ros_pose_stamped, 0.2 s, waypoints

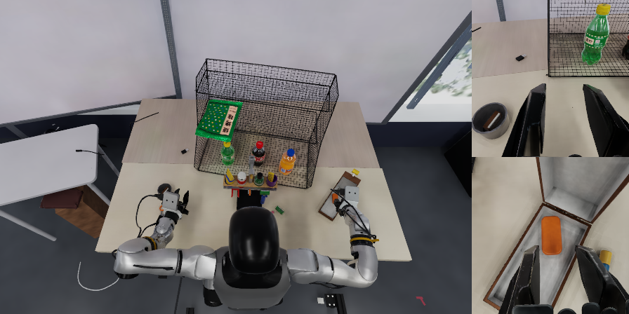R 280 -375 54, 68 -10 -73, -17 -99 -2, 31. L 270 240 160, 95 -20 -24, -21 -98 -1, 30. Camera -150 38 1027, 55 1 -83, 0 -100 -1
right_pose: {position: {x: 0.2804, y: -0.3751, z: 0.0539}, orientation: {x: 0.925, y: -0.082, z: 0.369, w: 0.022}}
right_gripper: {position: 0.0306}
left_pose: {position: {x: 0.2704, y: 0.2397, z: 0.1597}, orientation: {x: 0.783, y: -0.085, z: 0.613, w: 0.061}}
left_gripper: {position: 0.0303}

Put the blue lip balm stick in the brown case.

right_pose: {position: {x: 0.2545, y: -0.3924, z: 0.0541}, orientation: {x: 0.916, y: -0.146, z: 0.371, w: 0.047}}
right_gripper: {position: 0.0308}
left_pose: {position: {x: 0.2705, y: 0.2396, z: 0.1597}, orientation: {x: 0.783, y: -0.084, z: 0.613, w: 0.062}}
left_gripper: {position: 0.0305}
